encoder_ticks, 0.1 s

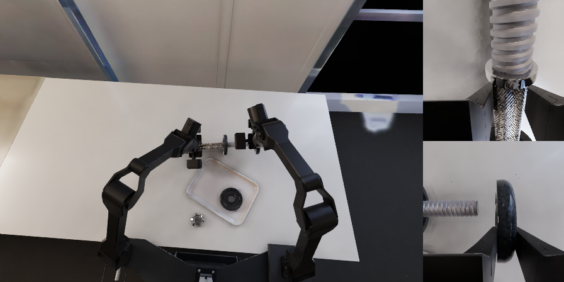R joints 20 116 96 -54 10 13, 434 -180 128, 31 -8 -95, 8 -99 10, 13. L joints -27 125 85 -22 7 -121, 443 56 22, 35 -32 -88, 94 11 34, 20. Camera 58 -8 914, 43 2 -90, 7 -100 1
2272,3371,3137,1436,2164,2194,13,1743,3465,3010,1794,2132,668,20

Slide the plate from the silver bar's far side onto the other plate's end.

2276,3437,3186,1424,2187,2199,0,1743,3465,3010,1794,2132,668,0
